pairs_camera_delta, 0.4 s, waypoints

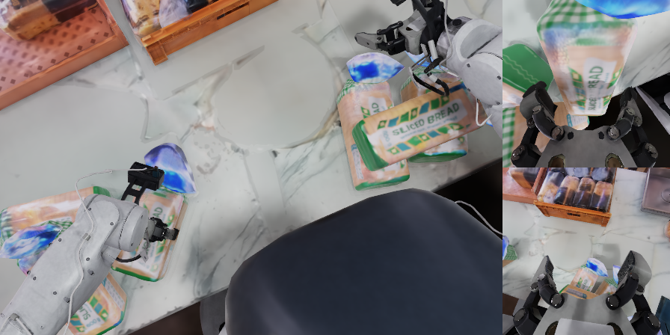R 230 -269 761, -51 -52 68, 77 -63 9, 120. L -230 130 958, 0 15 99, 96 28 -5, 120. Camera 1072, 0 -17 -99

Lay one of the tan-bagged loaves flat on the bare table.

R: position x=+1 y=+0 z=+1 rotation rx=+0.0 ry=+0.3 rz=-0.1 | L: position x=+1 y=+6 z=+25 rotation rx=-0.5 ry=+0.1 rz=+0.0 grip=-4
